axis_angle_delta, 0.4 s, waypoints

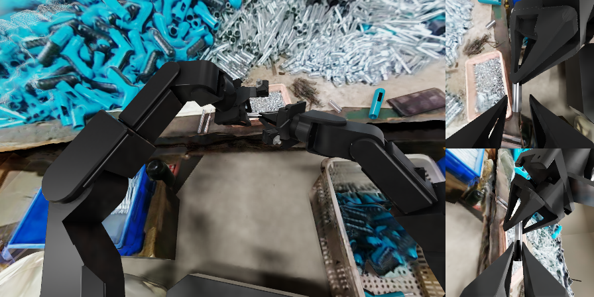R 585 29 720, 50 79 -36, 56 3 83, 13. L 587 70 710, 18 -52 -84, -98 -6 -17, 37. Camera 243 41 1149, 48 15 -86, 17 -98 -8

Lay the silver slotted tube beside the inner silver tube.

right position: 0.1 -0.1 0.0; rotation: -0.08 -0.44 -0.90 0.1; gripper: 0.0
left position: 0.1 -0.2 0.7; rotation: -0.37 -0.92 -0.11 0.9; gripper: 3.8
